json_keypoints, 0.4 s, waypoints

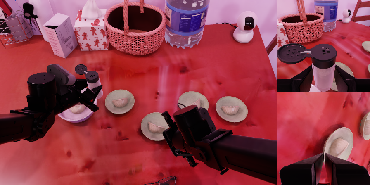R 360 -59 25, 48 38 -79, 61 50 61, 5. L 479 165 119, 76 -56 -35, -59 -81 0, 38. Camera 8 -18 708, 60 6 -79, 6 -100 -3
{"right": {"points": [302.5, -105.0, 119.9, 352.4, -65.2, 17.5, 367.4, -52.9, 32.6]}, "left": {"points": [388.0, 231.9, 160.7, 461.6, 141.9, 119.3, 495.7, 188.3, 119.1]}}

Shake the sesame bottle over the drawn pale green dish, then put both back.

{"right": {"points": [302.5, -104.9, 119.9, 353.8, -63.8, 18.9, 366.0, -53.8, 31.2]}, "left": {"points": [433.3, 357.4, 160.1, 510.6, 275.1, 118.4, 523.9, 290.0, 118.4]}}
